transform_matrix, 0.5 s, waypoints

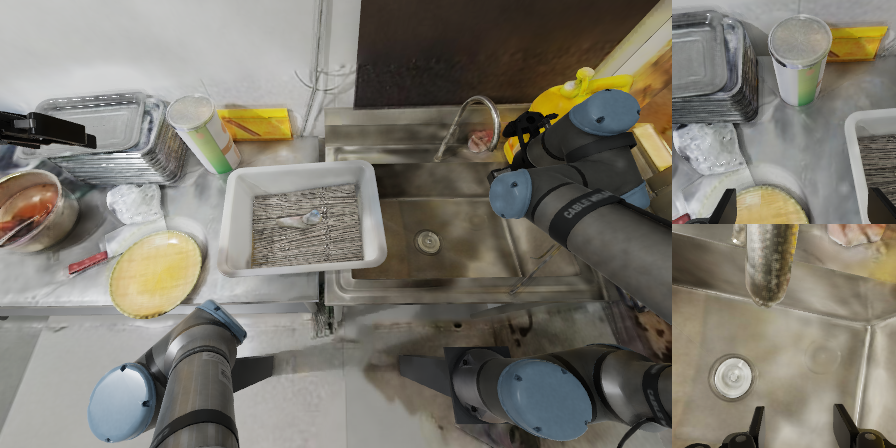R 483 -454 153, 24 -8 -97, 20 -97 13, 49. L 381 421 427, 49 0 -87, -2 -100 -1, 88. Camera 80 -8 757, 42 0 -91, -1 -100 -1
right matrix: 0.949 0.201 0.242 0.483 0.225 -0.971 -0.079 -0.454 0.219 0.129 -0.967 0.153; gripper: 0.049
left matrix: 0.873 -0.018 0.488 0.381 -0.020 -1.000 0.000 0.421 0.488 -0.010 -0.873 0.427; gripper: 0.088

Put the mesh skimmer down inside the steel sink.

right matrix: 0.849 -0.524 0.059 0.412 -0.522 -0.851 -0.051 -0.633 0.077 0.012 -0.997 0.083; gripper: 0.050
